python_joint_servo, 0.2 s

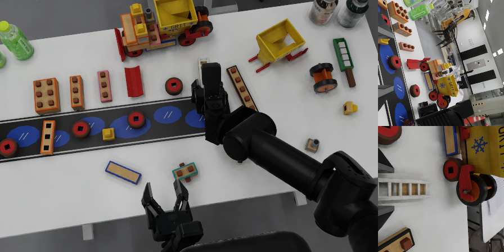R joints -38 -11 64 -58 -68 10 -43, 604 -75 28, 77 -5 -63, -7 -100 0, 45. L joints 31 22 -41 -125 -11 17 49, 310 86 162, 98 8 -17, 2 -95 -31, 63. Camera 140 51 1113, 30 -5 -95, -16 -99 0
right.servo_j([-0.668, -0.200, 1.112, -1.006, -1.181, 0.172, -0.747])
right.gripper.move(0.045)
left.servo_j([0.538, 0.387, -0.721, -2.174, -0.186, 0.300, 0.859])
left.gripper.move(0.063)

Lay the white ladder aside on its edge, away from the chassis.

right.servo_j([-0.681, -0.171, 1.115, -0.941, -1.173, 0.161, -0.714])
right.gripper.move(0.046)
